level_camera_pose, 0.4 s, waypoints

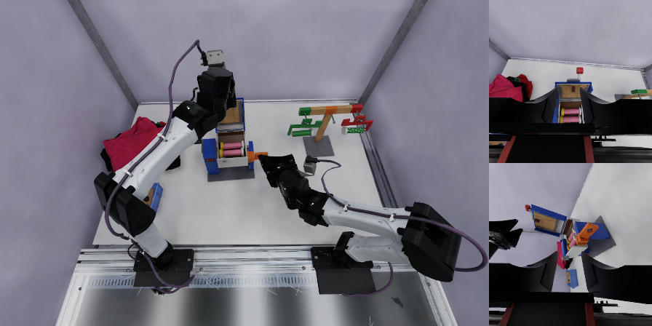R 59 667 399, -24 24 94, 33 93 -15, 49. L -85 515 565, -3 33 94, 100 -7 5, 49. Camera 860, -1 86 51, 100 2 0
R515667350476524594533593485049 L479629391497533594600493505049

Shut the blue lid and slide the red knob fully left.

R516680356492517598499599483049 L486635401493530595600499508048
